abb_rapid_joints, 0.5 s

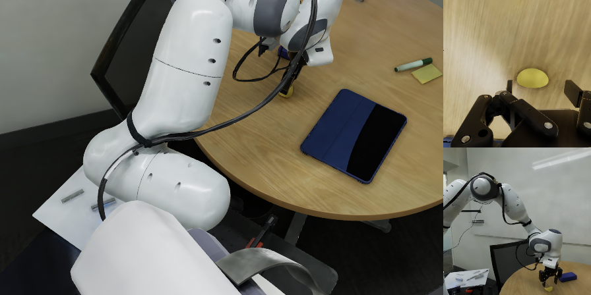R joints 7 40 -3 -108 21 146 70, 616 68 12, -3 17 -98, 99 10 -1, 76. Camera -333 -362 1120, 48 34 -81, 57 -82 0
MoveAbsJ [6.9,40.1,-3.0,-108.3,20.8,145.6,70.0], vmax, fine, tool0;
g_MoveTo 76.0;

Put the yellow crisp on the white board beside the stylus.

MoveAbsJ [6.5,41.7,-2.1,-109.2,21.9,148.3,68.3], vmax, fine, tool0;
g_MoveTo 75.6;
